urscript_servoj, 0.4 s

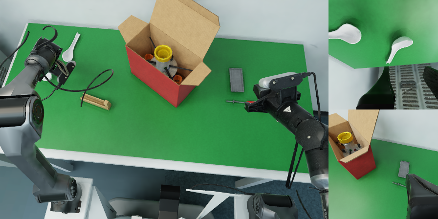R joints 0 56 -44 31 33 -38, 296 -243 252, 77 27 -58, 32 -95 0, 0. L joints 9 109 -75 41 46 92, 412 468 102, 25 52 -81, -93 37 -5, 60. Camera -30 1 861, 38 2 -93, 7 -100 0
servoj([-0.0033, 0.9825, -0.7702, 0.5436, 0.5764, -0.6559]) # right
rq_move(255) # right
servoj([0.1586, 1.9029, -1.3128, 0.7127, 0.7985, 1.6062]) # left
rq_move(103) # left

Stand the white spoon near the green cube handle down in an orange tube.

servoj([-0.0020, 0.9791, -0.7781, 0.5317, 0.5860, -0.6410]) # right
servoj([0.1478, 2.0098, -1.2638, 0.8774, 0.7241, 1.4220]) # left
rq_move(102) # left
